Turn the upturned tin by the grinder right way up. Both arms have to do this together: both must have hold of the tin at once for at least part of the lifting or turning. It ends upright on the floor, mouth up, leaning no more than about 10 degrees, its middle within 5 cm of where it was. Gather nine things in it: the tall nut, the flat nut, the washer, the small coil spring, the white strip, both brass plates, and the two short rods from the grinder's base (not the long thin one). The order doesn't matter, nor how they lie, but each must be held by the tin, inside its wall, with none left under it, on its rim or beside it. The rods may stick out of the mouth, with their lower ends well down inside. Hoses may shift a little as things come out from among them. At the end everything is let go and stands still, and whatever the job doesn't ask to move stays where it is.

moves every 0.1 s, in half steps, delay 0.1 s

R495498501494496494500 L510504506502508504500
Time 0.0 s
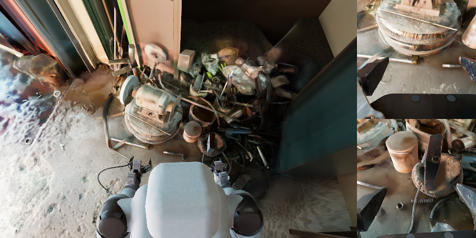C566 R553820329487561578599501516102e581737189 L448813332509559581599500488101e428739186

R489496503489492487500 L519506511504516509500
R480486511488488481487 L530510520505522512488
R475484511483486478487 L537512524505528515488e439518541
R471480513481486477481e533540554 L540514526507530516482e433518547
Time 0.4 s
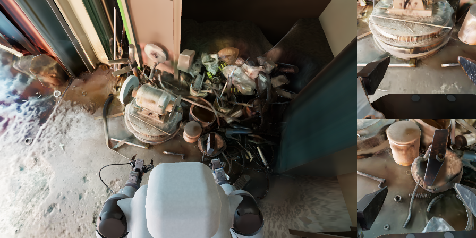C566 R551820328489570571597492523095e586740194 L453814335515557581597508476096e423741190

R470476515482486476488e695510674 L542514527508532518488
R469486521486482476483 L545516526506532517485
R481504517483474465488e718466814 L542514527506532517490
R493526528489472459477e629470783 L542516527506532517485
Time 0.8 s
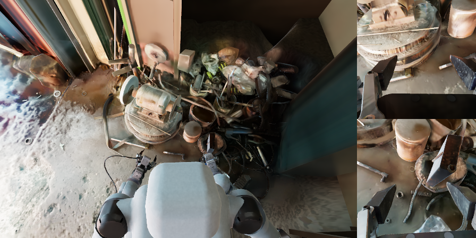C566 R544817332493578562593484532075e608743220 L461817340526556579587521456077e411745200

R505538547496472459482e556478729 L542516527508532518489
R501546558505474468473 L539514525507530516485
R495546560509476473481 L535512523505528515490
R497544540506484482489e489502575 L527510518505520512493
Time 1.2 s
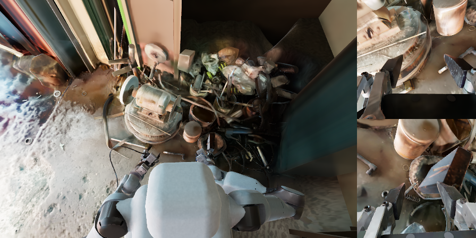C566 R544824341501580560580463548046e622741261 L469820345536556574572534439061e404749211

R499540546506484482481 L527510518506520510489
R496546551508480479484 L533512519505526512491
R495538544507484481489 L524510519505520512494
R499542541507484481482e478500566 L527508521506522513490
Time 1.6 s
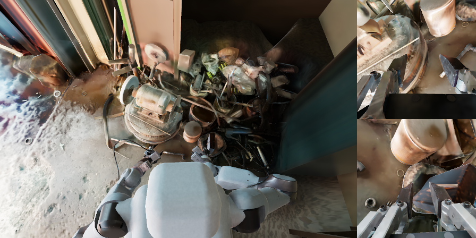C566 R542832350503577564567451555026e618742275 L475822349543557570558542430050e400752220

R496544551508480479485 L536514518505528515490
R500534539505486484490 L524508519506520510493
R502530532504490486489 L527510518505520512489
R499532534506488485492e475494555 L536516518504528516491
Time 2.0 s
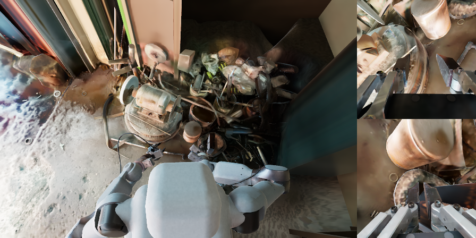C566 R542839358505573568555441560006e614742285 L481824352549559565543549424039e398754229

R498520524503492490500e482488550 L538512529508532518485
R505504512 L538514529508532518490
R501498505 L541514529506532517485
L541514529506532517489
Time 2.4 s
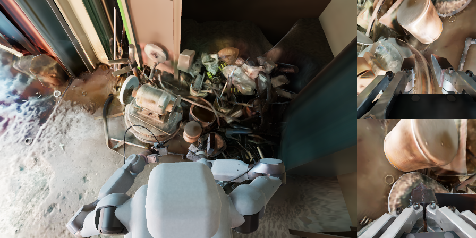C566 R541842362506572569549437561000e610741293 L490827357555563554515557419022e397757244

Re494480534 L542514531509532517486
Re494476543 L540516530507530516491
R499496506 L541526538505524515492
L544532548506518510500
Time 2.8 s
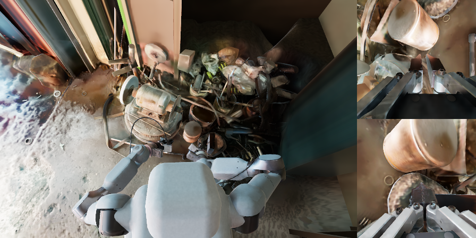C566 R541842362506572570549437561000e610739297 L497830363558567547493561421007e400760257

R503504495 L529524530501510505500
Re490474541 L518524529500504504496
Re488470549 L520528533
R499494506 L525526533
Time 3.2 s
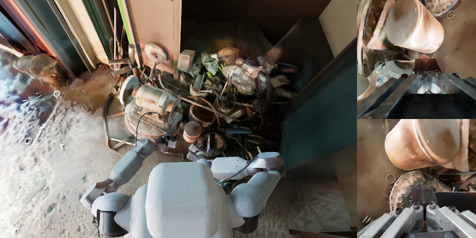C566 R541842362506572569549438561000e609737299 L503835370558568544486562423000e406762266

L516524528500502500500
R504502498 L509514517
R504502498e487476539 L506512513
Re484472544 L509512512
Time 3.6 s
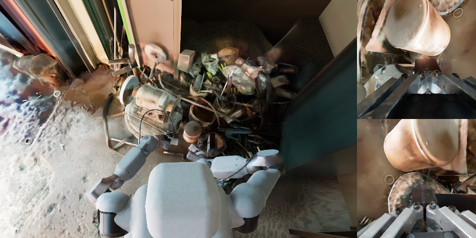C566 R541843361506572569549438561000e608736302 L506838375559568544485562423000e411764271

R499496506 L511510513
L509510512
R504502498 L507510511
R504502498e485478533 L508508509
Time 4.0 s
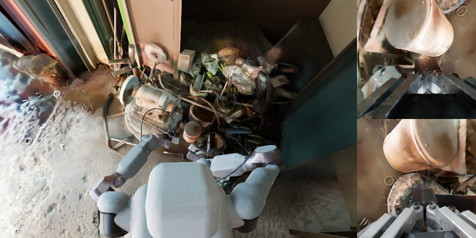C566 R541842362506572569549437561000e607733306 L508840377559568544485562423000e413765273

Re483476537 L508508509
R499496506 L508506507
L503504502
R504502498
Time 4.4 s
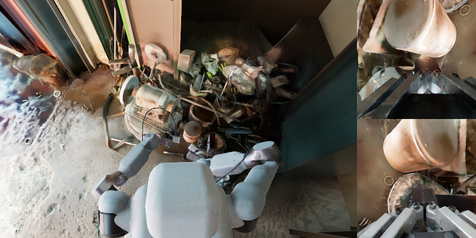C566 R541842362506572569549437561000e605731310 L509842379559568543485562423000e415765275

hold
hold
hold
hold
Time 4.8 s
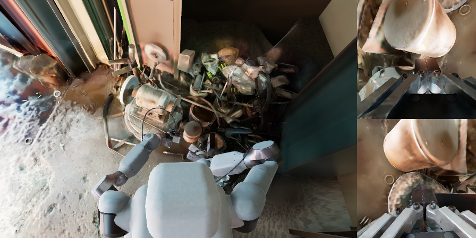C566 R541842362506572569549437561000e605731310 L509842379559568543485562423000e415765275

hold
hold
R503502515 L504504516
R505504531 L505508531499502502500
R510514543 L509516540
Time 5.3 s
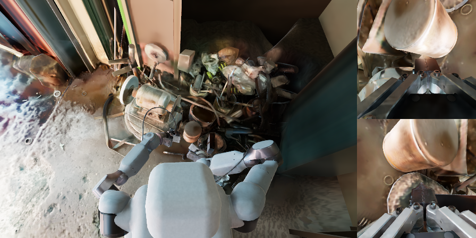C566 R542843363506572569549438561000e604730311 L510842381559568543484562423000e417765277

R511522548 L510526543
R514524547e482492522 L512530539
R515520546e481490521 L510528538
R511516537 L506522529
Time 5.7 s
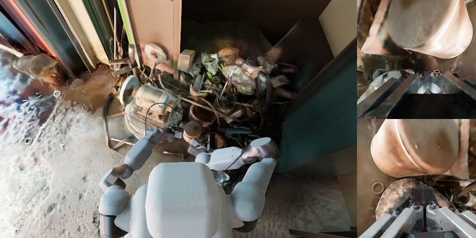C566 R543847372506572569549438561000e602729314 L513846389559569543484562423000e423765284

R510514527 L504518521
R499510518 L506514510
R493506517 L511508504
R485504514 L516504496e497494510
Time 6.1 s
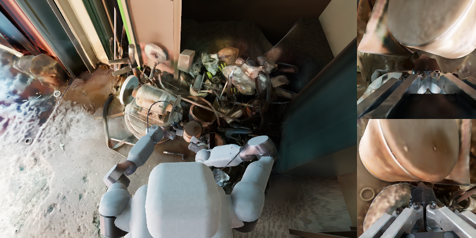C566 R544849377506572569549437561000e599729316 L515849393559569543484562423000e427764288

R483500513 L516502493e493494508
R481498510e484494516 L516502488
R479496509e483492518 L517502487
R474486505 L512492484
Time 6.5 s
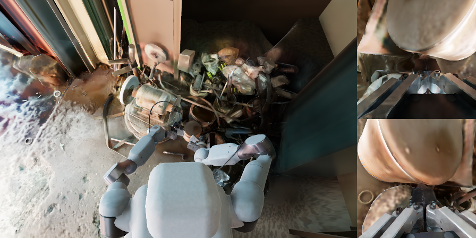C566 R544851378508572569548437561000e597729318 L515850393557569544484562423000e426763289

R469476501502496504500 L508484479
R461464491502496504500 L501472470
R459458483 L498464464
R466470492 L504472472e469496486
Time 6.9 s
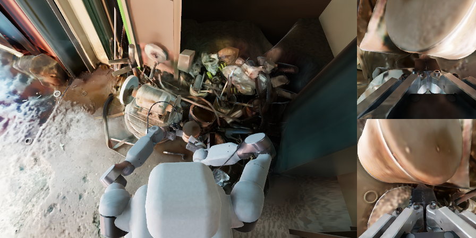C566 R541847376507572569548437561000e597728319 L512847391557570544484561423000e423763288

R476482502e492492509 L516486484e487496499
R485488510e492492509 L524494486
R482488511 L520494489
R482490508 L520494489
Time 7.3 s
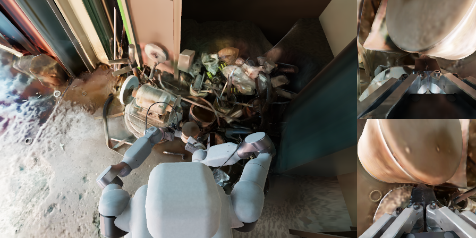C566 R540846375507573568548437561000e597726320 L511845389557570544484562423000e419762286

R482490508 L520494489
R482490508 L520494489
R482490508 L520494489
R482490508 L520494489
R482490508 L520494489
R482490508 L520494489
R482490508 L520494489
R482490508 L520494489
R476482490495500509500 L514488471493504500500
R468474472488502512500 L508480454485506505500
R462464457484502516500 L504468442479506509500
R458462448479502520500 L502464434478508510500
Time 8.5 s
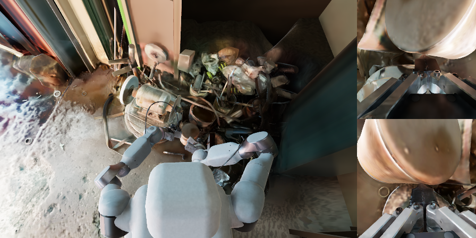C566 R538844370505577563552444564000e599724320 L509844384554575538480555418000e417762286

R466468466485502514500e513466510 L512466456485508505500
R462470466485502514500e504466514 L506472455484506507500
R453468454481502517500 L494472439478506510500
R458472464486500515500 L501476450483506506500
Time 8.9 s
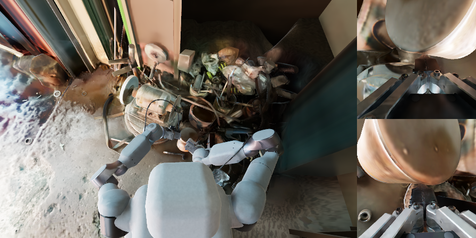C566 R534840359500586551558459570000e602718320 L505839375547584525474541412000e413759287

R454476468485502517500 L496478456483506506500
R444478461480504518500e498476511 L481484441475508511500
R450476475486502515500e493476517 L487486455482506508500
R448480479488502516500 L485488459483506509500
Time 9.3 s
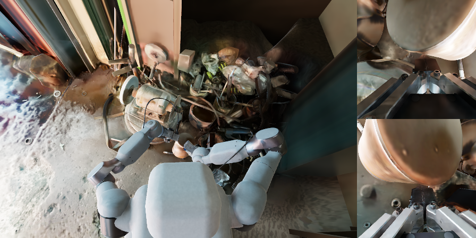C566 R527838349493592538564475573000e604715320 L500836366541591512469526409000e411757290

R438486464482504519500 L476492442474508513500
R445484475485502517500 L481492457481506510500
R446484478485502517500e491488511 L483492458482504508500
R438484467482504519500e490488513 L471494442474506513500
